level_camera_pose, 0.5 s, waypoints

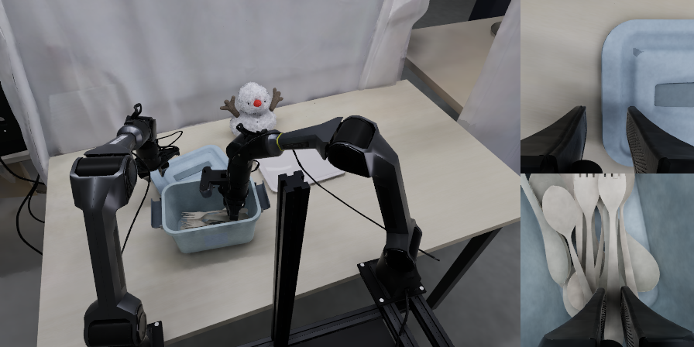R -79 768 601, -17 98 -1, 0 1 100, 12. L -312 768 729, -11 97 22, 85 -2 52, 34. Camera 838, 0 72 69, 100 0 0
R480692400483598499500501600012 L422692432489597522585498552034

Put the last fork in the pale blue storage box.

R479691400482598500499500600032 L422692432489597522585498552035
